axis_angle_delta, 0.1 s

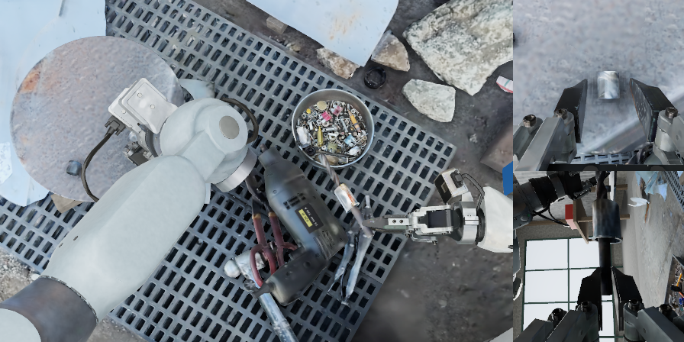R 283 -24 324, 50 87 3, 1 3 -100, 10. L 566 202 317, 46 20 -87, 39 -92 0, 36. Camera 167 228 1373, 24 -14 -96, -50 -87 0

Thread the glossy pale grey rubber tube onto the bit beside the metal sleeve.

right position: 0.0 0.0 0.0; rotation: -0.47 0.39 0.79 0.1; gripper: 0.0
left position: 0.0 0.0 0.0; rotation: -0.79 0.04 0.61 0.1; gripper: 3.1
